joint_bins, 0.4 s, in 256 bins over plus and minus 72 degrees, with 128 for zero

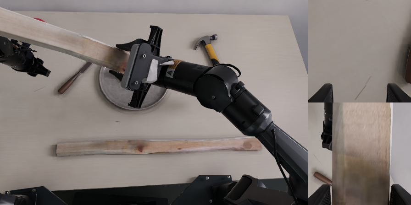R joints 35 79 -76 26 33 -59, 284 14 378, 50 75 -45, 84 -29 45, 49. L joints 0 107 -75 -7 46 34, 420 289 127, 31 -7 -95, -47 -88 -9, 44. Camera -8 1 854, 37 -11 -92, -6 -99 9

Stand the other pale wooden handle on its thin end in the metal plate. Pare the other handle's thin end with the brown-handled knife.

129 137 130 117 141 131 21 128 128 128 128 128 128 116
